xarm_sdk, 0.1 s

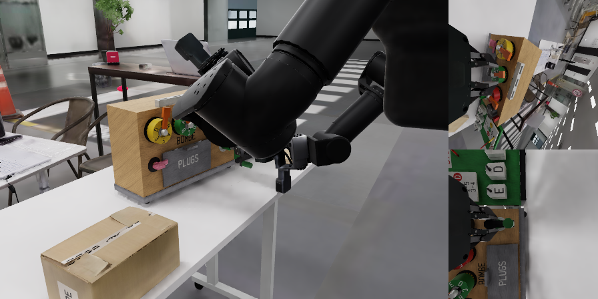R 487 -169 101, 98 -8 -17, 8 100 0, 22. L 499 53 288, 81 -31 -51, -9 -91 41, 34. Camera -128 780 500, 55 -76 -33, -81 -58 0
right.set_servo_cartesian([487.1, -168.7, 101.2, -178.3, 80.2, 177.2])
right.set_gripper_position(175)
left.set_servo_cartesian([498.9, 53.3, 288.2, 141.0, -49.3, 26.1])
left.set_gripper_position(273)

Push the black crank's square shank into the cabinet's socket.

right.set_servo_cartesian([494.9, -170.4, 104.6, -178.5, 80.4, 177.0])
right.set_gripper_position(0)
left.set_servo_cartesian([498.8, 53.2, 288.1, 140.8, -49.4, 26.3])
left.set_gripper_position(277)
